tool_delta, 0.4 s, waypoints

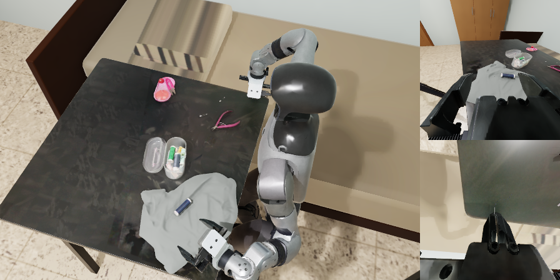R 166 1042 931, 1 100 1, -98 0 19, 1. L -45 914 345, -73 26 63, 63 -9 77, 81. Camera 1054, 0 82 57, 100 0 0

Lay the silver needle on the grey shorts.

R512502470500502500499
